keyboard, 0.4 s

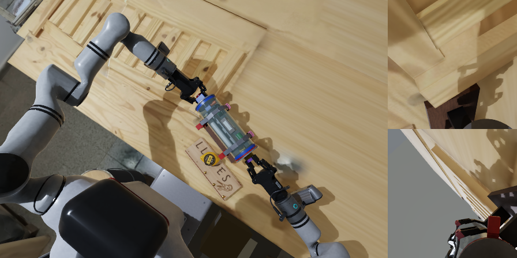R 121 650 23, -59 -1 81, -54 74 -39, 27. L -42 648 243, 65 64 -40, 73 -42 54, 32. Camera 763, -10 97 20, 99 10 0

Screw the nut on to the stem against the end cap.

R> w1 z22 L> a1 w2 x32
